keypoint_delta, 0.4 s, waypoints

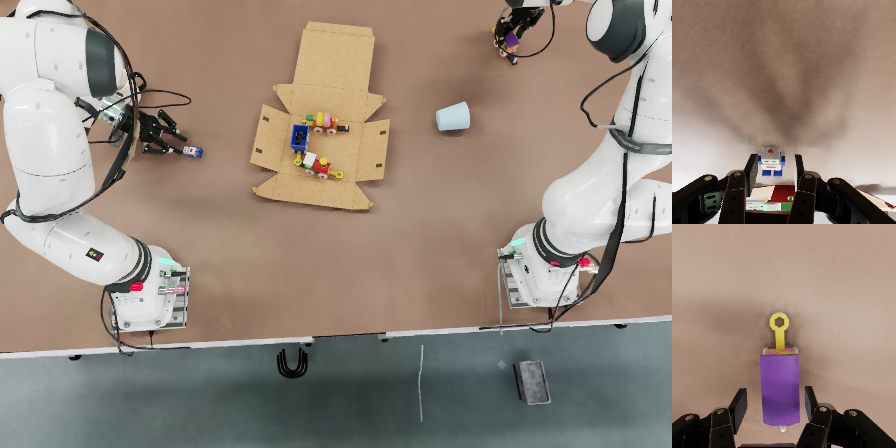R 523 1083 949, 0 100 -2, 93 1 37, 60. L -474 1114 605, 73 67 -16, 22 -1 98, 40. Camera 1139, -1 95 31, 100 1 0

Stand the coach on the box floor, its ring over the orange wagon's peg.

R500508508498501502506499504 L504504493495503496497503505
